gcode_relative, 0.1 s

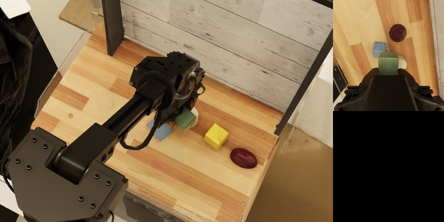R 293 -9 84, 1 0 -100, 96 -27 1, 29. Camera 6 -139 864, 33 17 -93, 47 -88 0

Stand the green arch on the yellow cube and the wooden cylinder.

G91 G1 X6.4 Y-10.5 Z-2.2 A0.1 B-0.3 C1.3 S18.1
